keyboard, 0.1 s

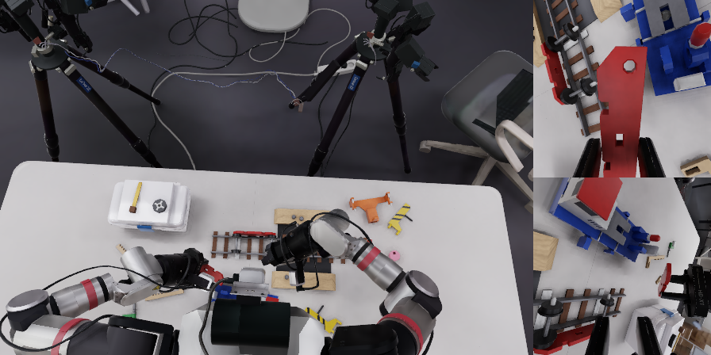R -2 1190 208, -67 71 -24, -66 -71 -24, 22. L -211 1241 192, 49 85 18, -38 39 -84, 31. Camera 1358, -1 93 37, 100 1 0

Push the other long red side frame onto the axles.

L> d25 r1 w3 i2 e1 l2 x31
